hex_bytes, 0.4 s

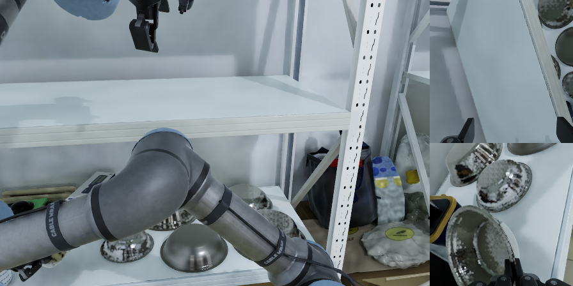R -458 655 797, 38 66 65, 47 47 -75, 6. L -106 58 725, 3 64 77, -20 76 -62, 88. Camera 753, 0 37 93, 100 0 0

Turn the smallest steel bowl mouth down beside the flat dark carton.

8687CA82F8619644B9FFF800800800800800800000
